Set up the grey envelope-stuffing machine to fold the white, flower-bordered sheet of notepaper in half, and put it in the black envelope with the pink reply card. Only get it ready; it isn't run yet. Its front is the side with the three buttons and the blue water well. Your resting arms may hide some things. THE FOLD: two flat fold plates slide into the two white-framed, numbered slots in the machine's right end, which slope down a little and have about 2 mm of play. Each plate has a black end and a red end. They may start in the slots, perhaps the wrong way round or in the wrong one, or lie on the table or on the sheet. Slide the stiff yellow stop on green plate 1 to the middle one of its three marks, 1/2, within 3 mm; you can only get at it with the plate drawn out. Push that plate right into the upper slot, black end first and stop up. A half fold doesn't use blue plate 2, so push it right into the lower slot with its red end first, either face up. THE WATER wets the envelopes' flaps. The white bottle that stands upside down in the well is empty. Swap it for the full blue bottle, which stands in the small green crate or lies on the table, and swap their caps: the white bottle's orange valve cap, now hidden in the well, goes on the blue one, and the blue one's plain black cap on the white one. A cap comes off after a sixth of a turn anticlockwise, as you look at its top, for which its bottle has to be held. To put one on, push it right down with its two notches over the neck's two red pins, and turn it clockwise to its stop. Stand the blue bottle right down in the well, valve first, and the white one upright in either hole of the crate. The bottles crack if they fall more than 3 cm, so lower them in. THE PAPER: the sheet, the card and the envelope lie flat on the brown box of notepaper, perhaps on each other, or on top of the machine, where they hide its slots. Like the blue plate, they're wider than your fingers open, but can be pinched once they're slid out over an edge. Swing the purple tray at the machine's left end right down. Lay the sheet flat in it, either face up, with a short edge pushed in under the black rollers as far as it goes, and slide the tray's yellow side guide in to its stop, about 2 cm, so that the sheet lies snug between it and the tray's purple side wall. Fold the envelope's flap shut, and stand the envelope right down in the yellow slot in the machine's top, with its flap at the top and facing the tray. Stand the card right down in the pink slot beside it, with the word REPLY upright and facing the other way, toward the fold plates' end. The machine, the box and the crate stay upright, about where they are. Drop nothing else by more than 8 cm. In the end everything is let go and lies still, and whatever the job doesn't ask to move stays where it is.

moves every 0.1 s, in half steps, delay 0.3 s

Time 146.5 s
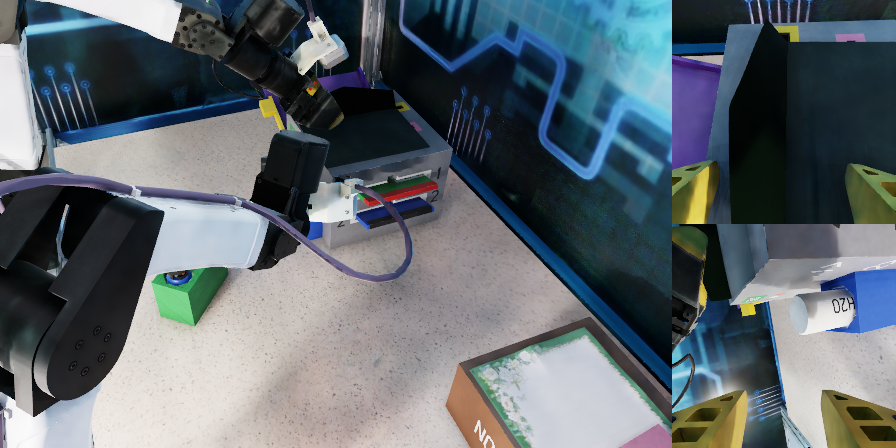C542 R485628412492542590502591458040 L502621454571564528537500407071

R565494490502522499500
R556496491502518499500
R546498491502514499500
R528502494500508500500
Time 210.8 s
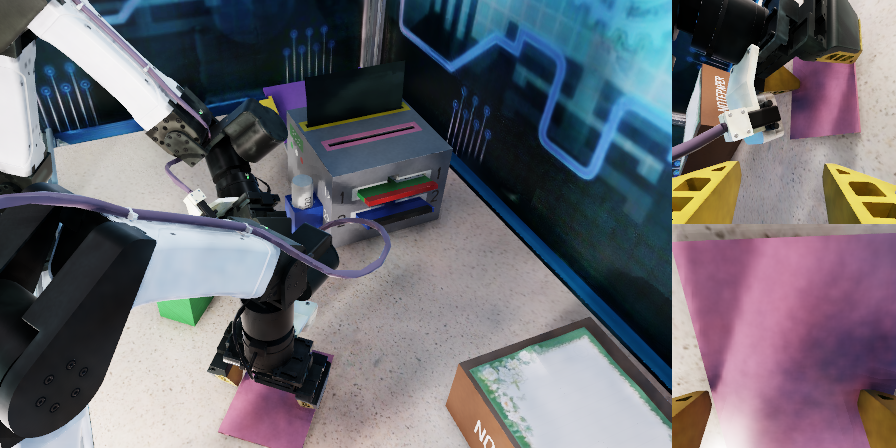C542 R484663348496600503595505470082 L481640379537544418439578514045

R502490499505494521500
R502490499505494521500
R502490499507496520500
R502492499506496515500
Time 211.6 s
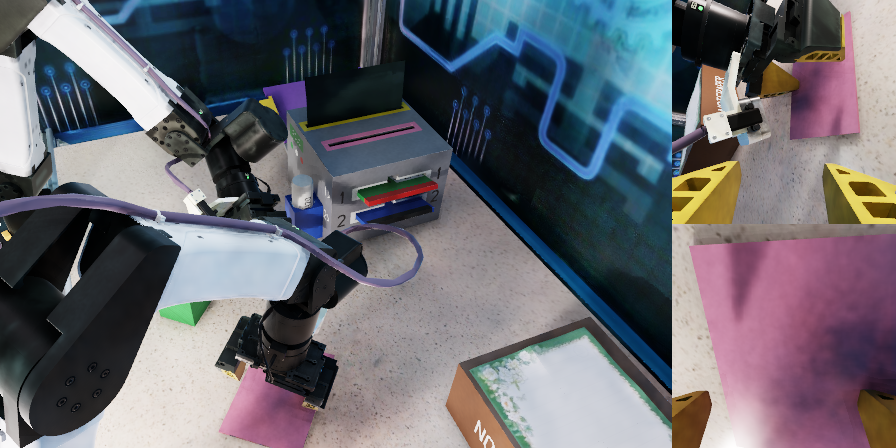C542 R484661348483598507594519471082 L481640379537544418439578514045

R502496499502496503500
hold
hold
hold
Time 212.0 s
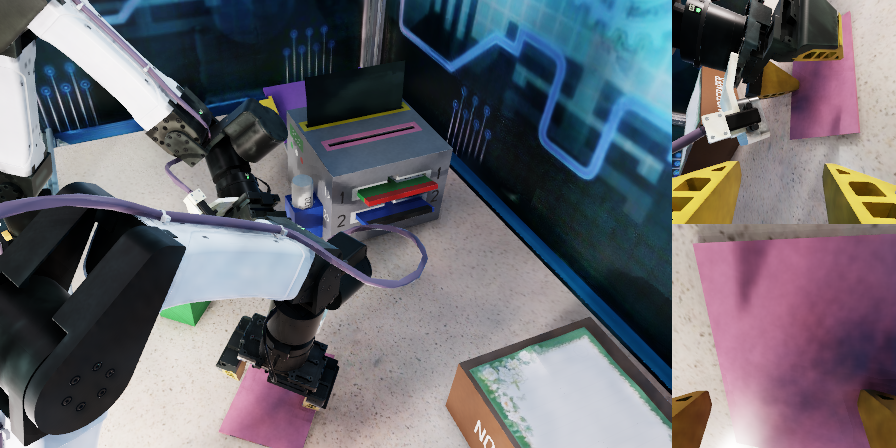C542 R484661348480598507594521472082 L481640379537544418439578514045

hold
hold
R503480500500504500500
R503464500500508500500
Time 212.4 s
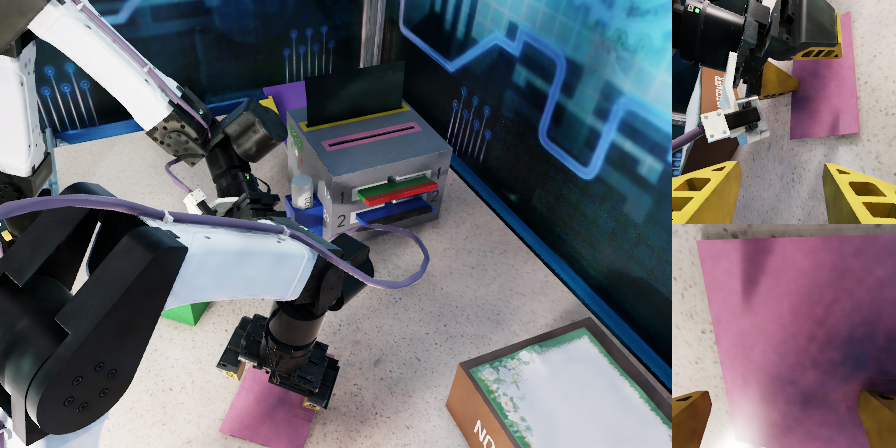C542 R484661348480598507594521473082 L481640379537544418439578514045

R514462495494540499500
R522466489490570497500
R529474482486602495495
R537476480484620492495
R545478480481628487500 L507512475514492512500
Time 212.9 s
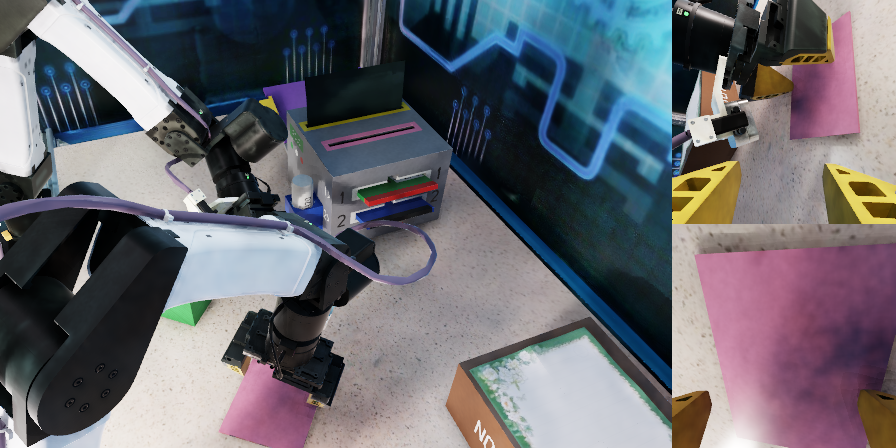C542 R486659348481598508590521462082 L481640379537544418439578514045

R550478481481634484500 L513526451525484524500
R554476483483636480500 L514540421542472536500
R558476485482638479500 L510556416556460546500
R559478486483632477500 L493564423570448545500
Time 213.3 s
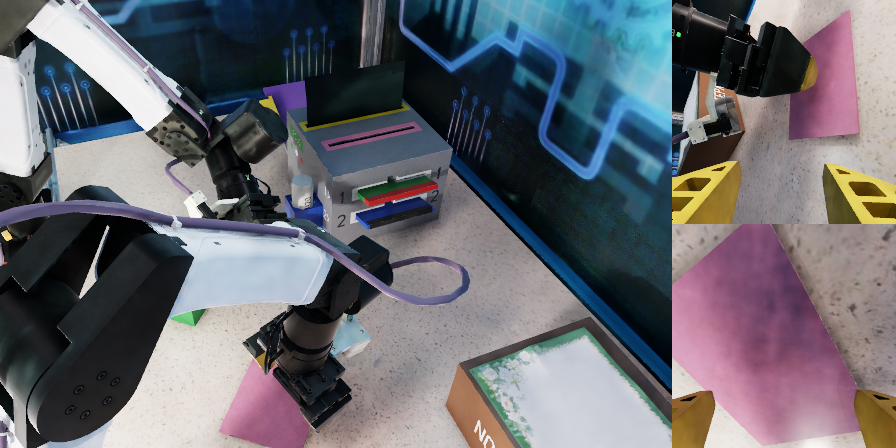C542 R491660345485599507555514418078 L482641375537549421437576517045

R559480489485624476500 L478568437580440541500
R547496493490592480500 L458560456587436528500
R532514496493562483500 L449550471592436514500
R523514498495536486500 L469550508572448507500
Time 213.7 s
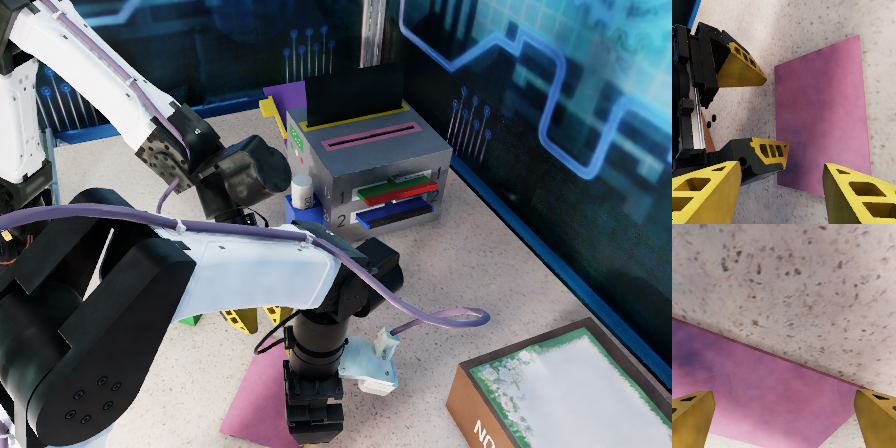C542 R497659342493600503498503400078 L482645353534574443423557528045

R516508495496522488500 L493552538550460501500
R512500493496514491500 L514556559530470500500
R508498491496510491500 L529552556519476499500
R507498490496508491500 L522534536510484497500
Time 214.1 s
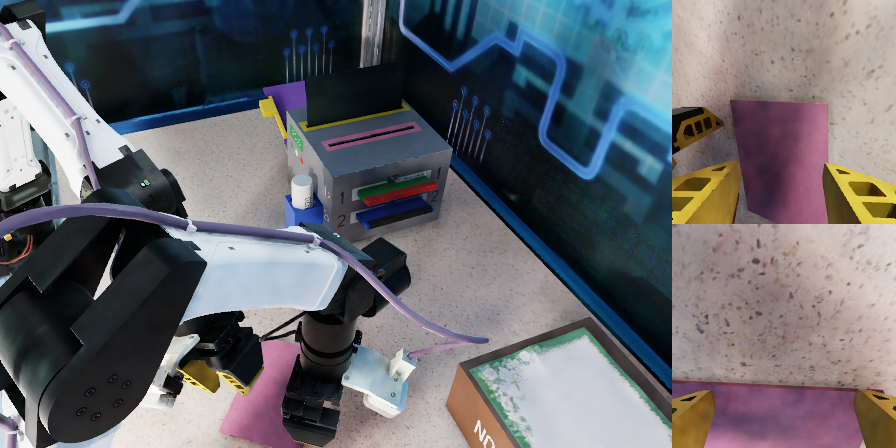C542 R500661343496600503476502403078 L473652341536590476415543531045

R507498490494506492500 L513522525508490497500
R506500491495504494500 L511510519505492496500
R502498493496502495500 L512508516504494495500
R500498497 L510508517504494495500
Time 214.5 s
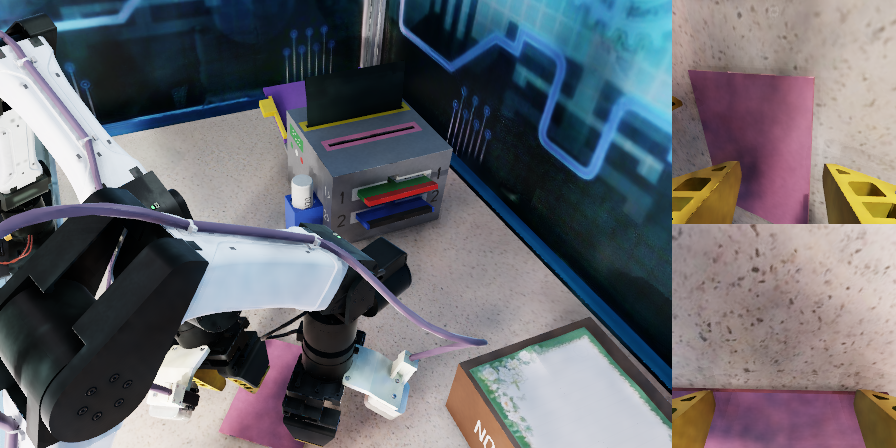C542 R501661343498600502473501404078 L475657346537592485413540528045

R499496498 L510508517504494495500
R501494502 L508508514503496498500
R501494502 L508506511
R501494502 L506502505
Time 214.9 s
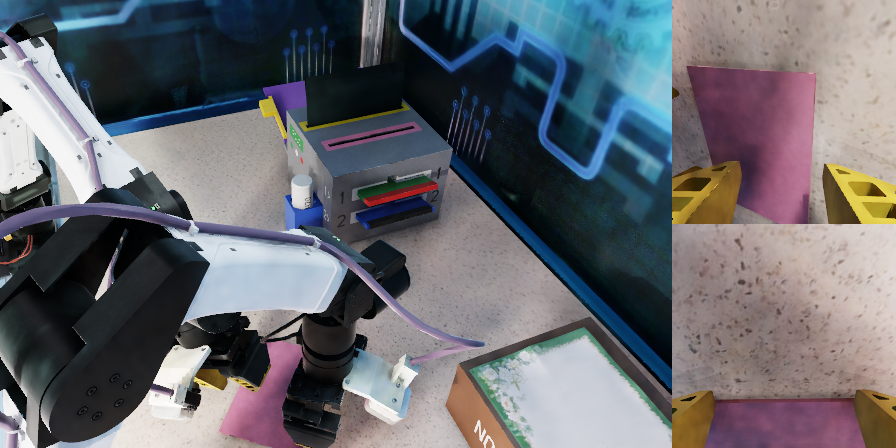C542 R502662341500600500472500404078 L475657347538592486413540527045

R501494502 L503504500
R500494503 L499504498
R500494503 L499504498
R500494503 L499504498
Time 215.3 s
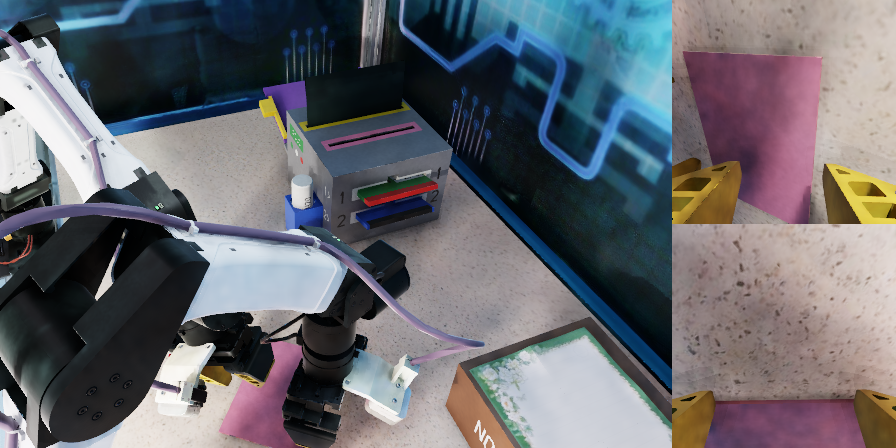C542 R502662341500600499472499404078 L477658348539591488413541526045

R501494502
R501494502
R501494502
R500494503
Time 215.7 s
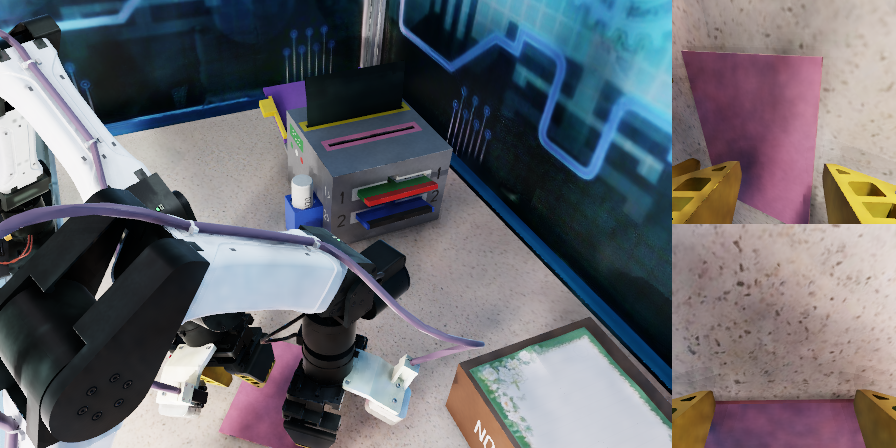C542 R502662341500600499472499404078 L477658348539591488413541526045

hold
hold
hold
hold
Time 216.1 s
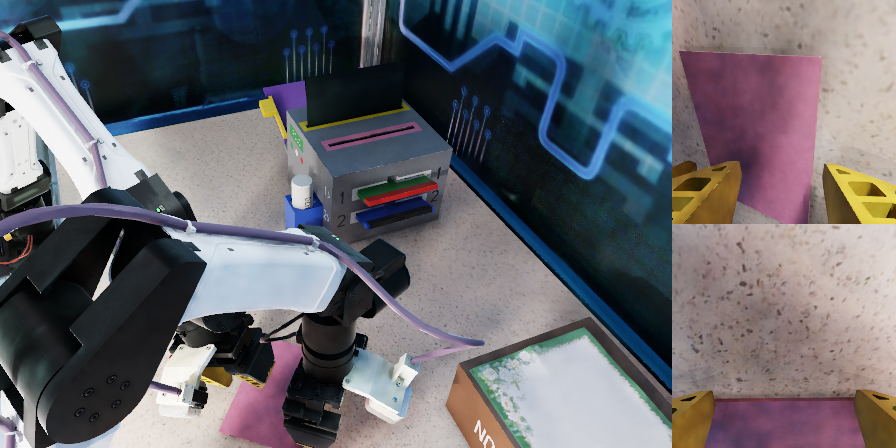C542 R502661341500600500472500404078 L477658348539591488413541526045

R500506500 L499504498
R498512501500500497500 L500508500
R498518501 L500514500
R498524501 L500520500
R500518503 L500522503500498500500
R500514503 L501520502
R500512503 L501514502
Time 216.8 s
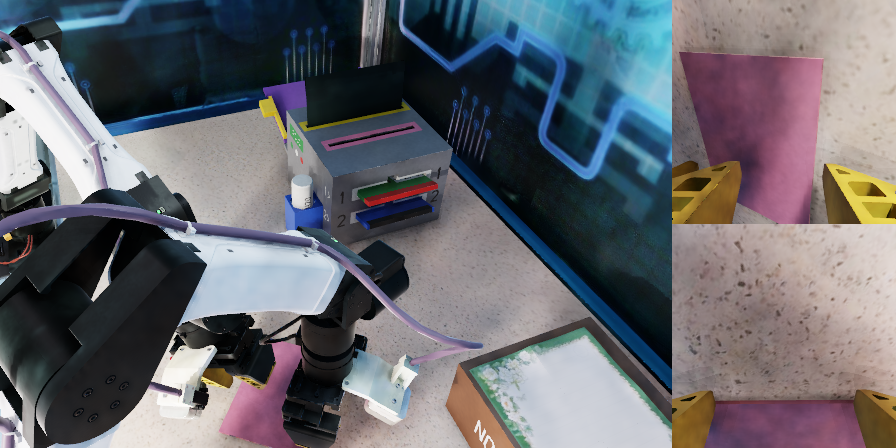C542 R501662341501600500472500404078 L477660348539591488413541526045

R498512501 L503506500
R491512502 L500508503
R482512503 L498508504
R476510505 L498508504
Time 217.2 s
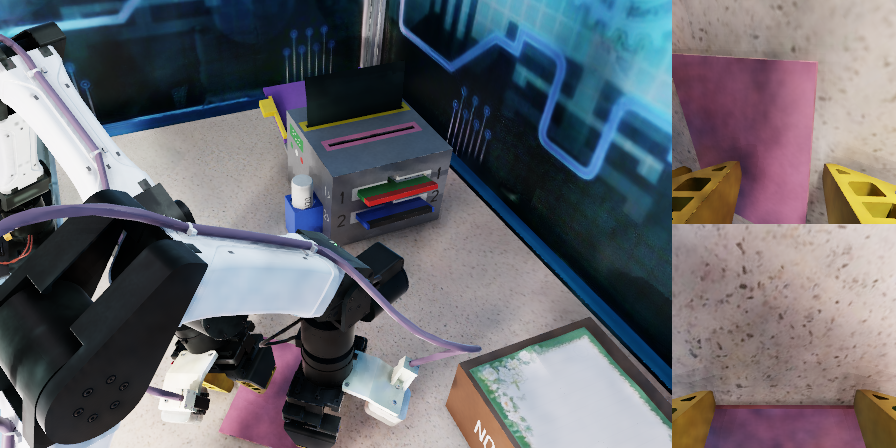C542 R502662342502600501472502404078 L477661348539591488413541526045

R478506507 L498508504
R485502506 L496508505
R482502509 L496508505
R478504507 L496506505
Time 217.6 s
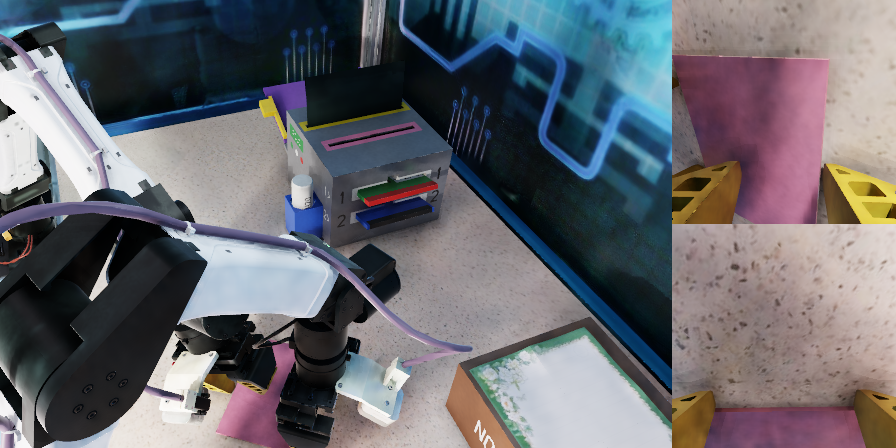C542 R500664342502600500473500404078 L477661348540591487413542526045

R475504506 L496506505
R479506505 L496508505
R485506503 L496508505
R490506503 L496508505
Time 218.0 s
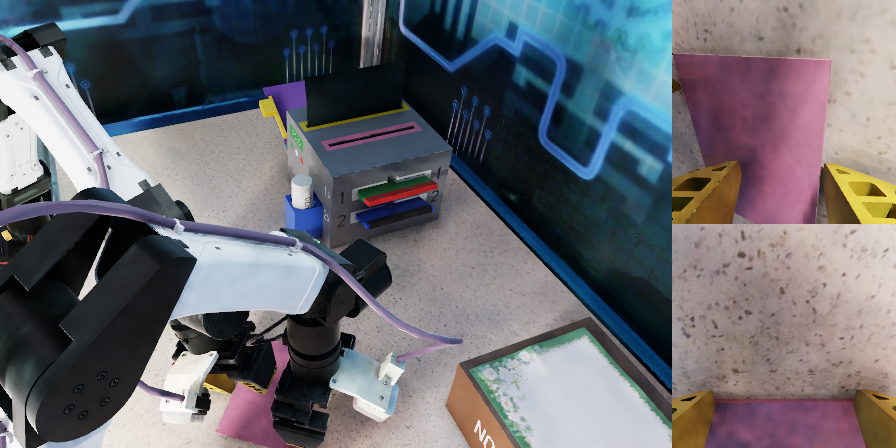C542 R498663343503600500473501404078 L477661348540591487413542525045

R491506502 L495508506
R491506502 L495508506
R491506502 L495508506
R491506502 L495506506
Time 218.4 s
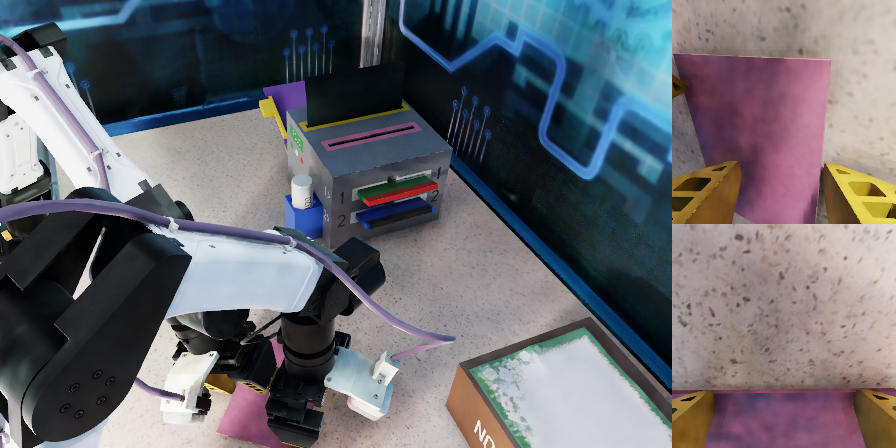C542 R497663343503600500472501404078 L477661348540591487413542525045

R493506500 L494508505
R494506499 L495506506
R494506499 L495508506
R494506499 L495508506
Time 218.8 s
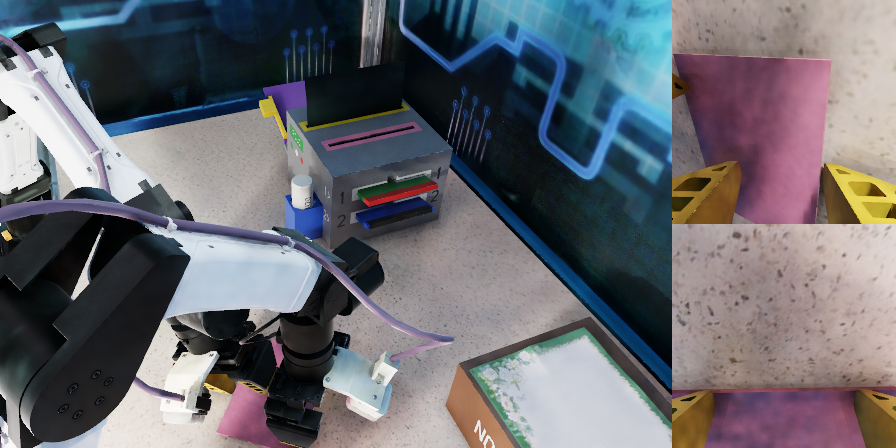C542 R497663343503600500472501404078 L477661348540591487413542525045

R494504499 L496506505
R494504499 L496506505
R494504499 L494506505
R494504499 L494508505
R496504498 L494508505
R497504500 L495508506
R497504500 L495506506
R497504500 L495506506
R497506500500500507500 L495508504
R497506500502498513500 L494508505
R497508500504498519500 L495508506
R498510501505498524500 L494508505
R497510502506498528500 L495508506
R497512502504498529500 L495508506
R498512501504496522500 L495506506
R497512500503496518500 L496508505
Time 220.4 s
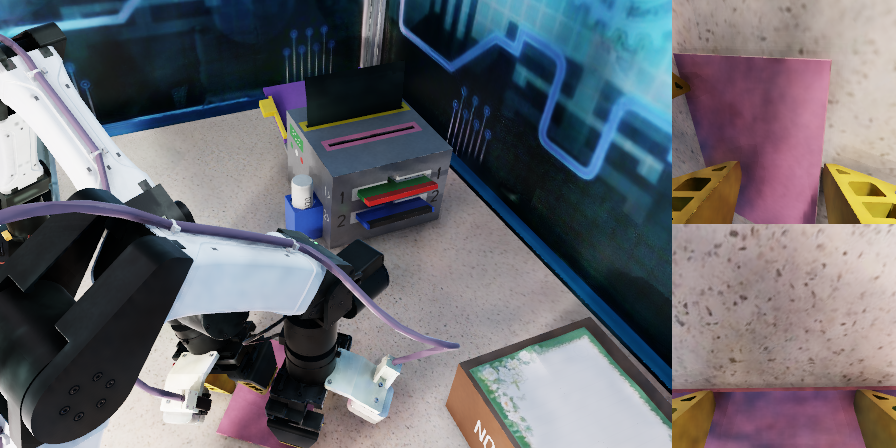C542 R497663343498600503471502404078 L477661348540591487413542525045

R498512501502496513500 L500506503
R498512501501496512500 L506506501502498503500
R498512501500496510500 L510504500502496503500
R498512501500496510500 L515502497501494502500
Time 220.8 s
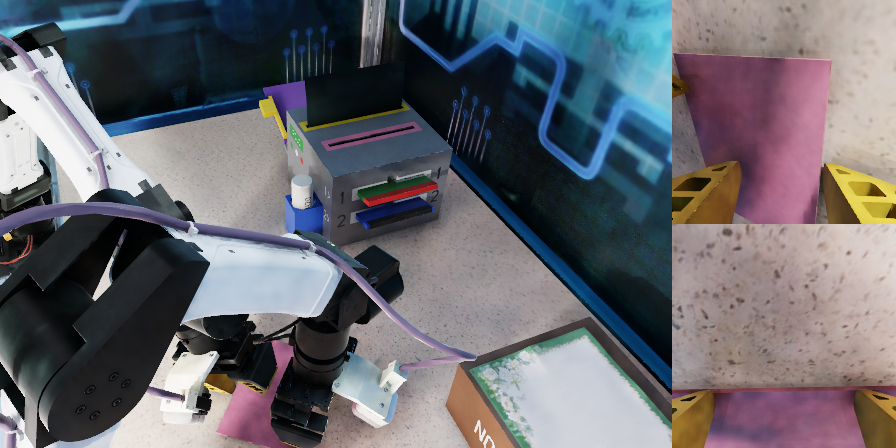C542 R497663343493600504470502404078 L477661348540591487413542525045

R498514501500496510500 L518496497
R498512501500496510500 L519488496500496497500
R498512501500496510500 L519480496498498491500
R498512501500498510500 L521472495496498488500
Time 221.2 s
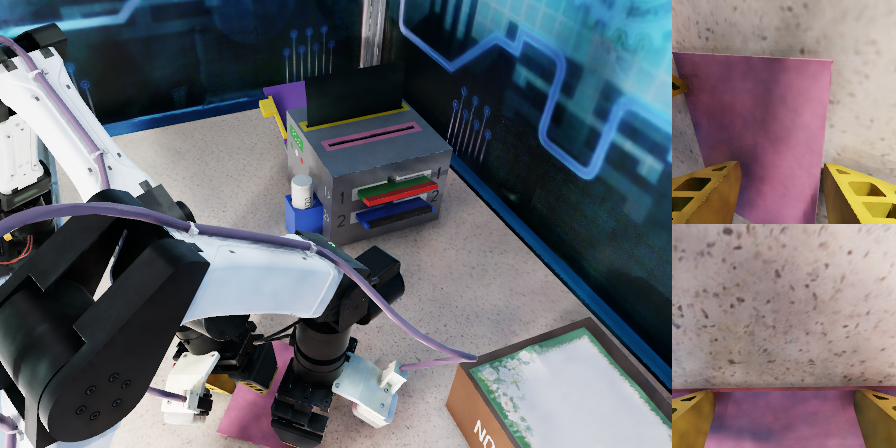C542 R497663343493600505471502404078 L477661348539591488412541524045

R498514501500498510500 L522466496497498485500
R498512501500498510500 L522458496496498481500
R498512501500498510500 L524450495495498479500
R498514501500498510500 L525444494494498475500
R498512501500498510500 L526436495494498475500
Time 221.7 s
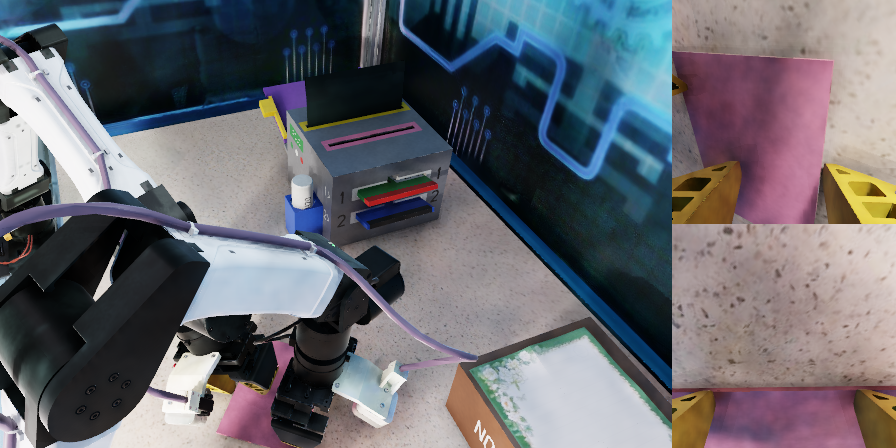C542 R497663343493600505471502404078 L477661348540591488412541524045

R498512501500496510500 L528428494493498473500
R498512501500496510500 L528430494494498475500
R498514501500498510500 L530424493493498473500
R498514501500498510500 L530420490492498472500
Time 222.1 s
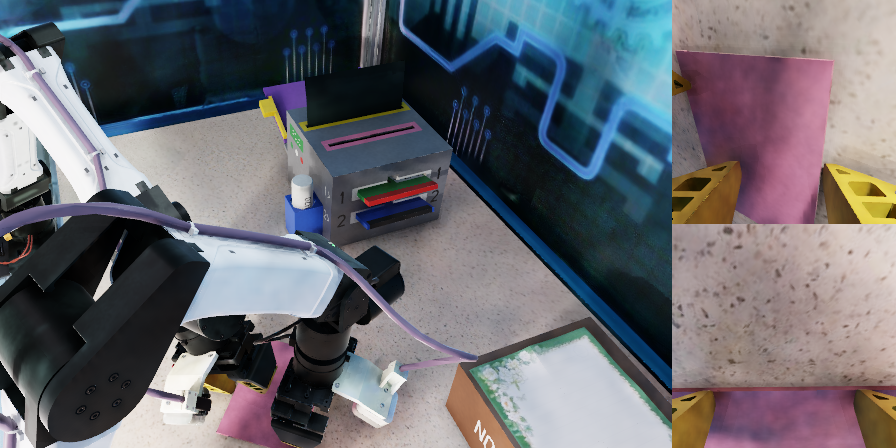C542 R497663343492600505471502404078 L478661348542590488413544524045

R500512500500498510500 L532416489492498472500
R500514500500498510500 L533412488492500472500
R498514501500498510500 L534406485490500470500
R500514500498498511500 L534402485488500469500
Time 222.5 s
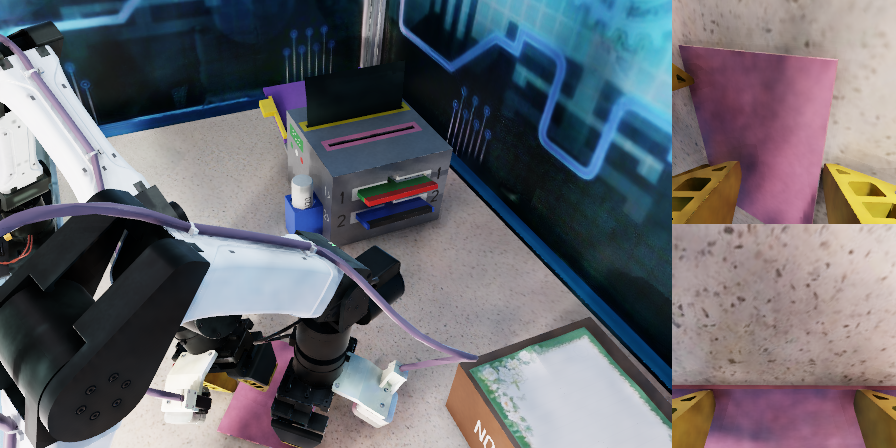C542 R497663343492600505471502404078 L478661349545589489415546523045

R497512500499498508500 L533404484489500471500
R497512500499496508500 L533406484487500472500
R497512500500498507500 L531408482488502474500
R498512501500498507500 L531408482488502474500
